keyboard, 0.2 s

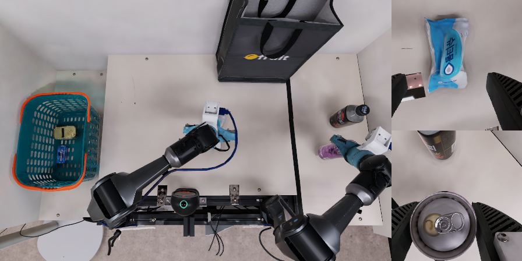R 507 797 108, 26 89 36, 77 3 -64, 57. L 56 816 167, 16 95 27, 98 -11 -16, 93. Camera 1095, 0 98 21, 100 0 0

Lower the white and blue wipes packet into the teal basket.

R> d11 f5 s3 e2 x42
